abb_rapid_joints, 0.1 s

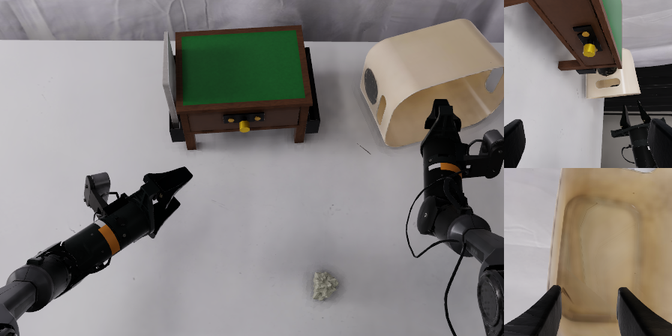R joints -3 112 -51 20 -43 68, 507 -309 154, 96 -16 -22, -24 -15 -96, 40. L joints -6 94 -30 52 -53 -107, 358 137 159, 69 -66 -29, 10 -31 95, 89. Camera -9 8 972, 45 1 -89, 2 -100 0
T_ROB_R: MoveAbsJ [-2.8,111.5,-50.8,20.0,-43.2,68.0], vmax, fine, tool0;
T_ROB_R: g_MoveTo 40.5;
T_ROB_L: MoveAbsJ [-5.6,93.7,-29.6,52.3,-53.4,-107.4], vmax, fine, tool0;
T_ROB_L: g_MoveTo 89.4;

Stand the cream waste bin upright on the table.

T_ROB_R: MoveAbsJ [-4.8,111.3,-53.9,18.7,-43.2,71.1], vmax, fine, tool0;
T_ROB_R: g_MoveTo 41.2;
T_ROB_L: g_MoveTo 90.6;
